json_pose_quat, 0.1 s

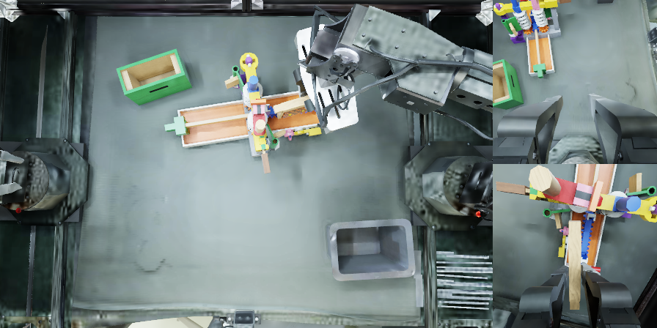R 147 -109 206, 0 0 -100, 95 30 0, 15. L 8 309 319, 0 -69 -73, -100 1 0, 26. Camera -5 -7 717, 7 1 -100, 1 -100 0
{"right": {"position": [0.147, -0.109, 0.206], "rotation": [0.001, -0.591, -0.806, 0.000], "gripper": 0.015}, "left": {"position": [0.008, 0.309, 0.319], "rotation": [0.261, 0.656, -0.659, 0.260], "gripper": 0.026}}

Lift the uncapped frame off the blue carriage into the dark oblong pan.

{"right": {"position": [0.112, -0.124, 0.213], "rotation": [0.002, -0.511, -0.860, 0.005], "gripper": 0.013}, "left": {"rotation": [0.260, 0.655, -0.660, 0.260]}}
